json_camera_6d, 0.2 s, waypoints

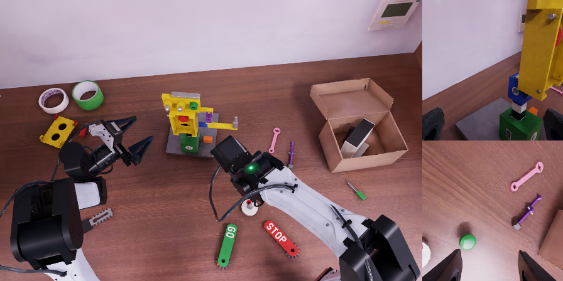R 122 77 846, 25 -4 97, 65 -73 -20, 44. L -187 -29 865, 76 -60 26, 65 66 -37, 76. Camera 919, -2 -47 -88
{"right": {"position": [0.122, 0.077, 0.846], "rotation": [-0.714, -0.682, 0.156, 0.653, -0.730, -0.203], "gripper": 0.044}, "left": {"position": [-0.187, -0.029, 0.865], "rotation": [-0.047, -0.452, -0.891, 0.653, 0.661, -0.370], "gripper": 0.076}}

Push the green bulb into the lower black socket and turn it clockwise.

{"right": {"position": [0.145, 0.092, 0.865], "rotation": [-0.738, -0.608, 0.293, 0.664, -0.733, 0.148], "gripper": 0.044}, "left": {"position": [-0.187, -0.029, 0.865], "rotation": [-0.046, -0.452, -0.891, 0.654, 0.661, -0.369], "gripper": 0.077}}
